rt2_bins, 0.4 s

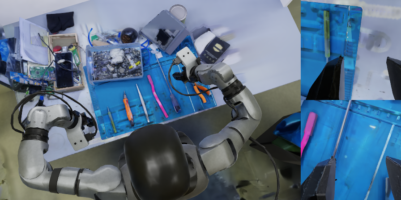R 305 -172 79, 42 33 -84, 36 -92 -17, 45. L 202 197 106, -16 -22 -96, -10 97 -21, 38. Camera 42 24 1045, 19 -6 -98, -29 -96 0

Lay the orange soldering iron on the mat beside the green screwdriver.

0 128 127 128 128 128 128 107 128 128 128 128 128 128 135
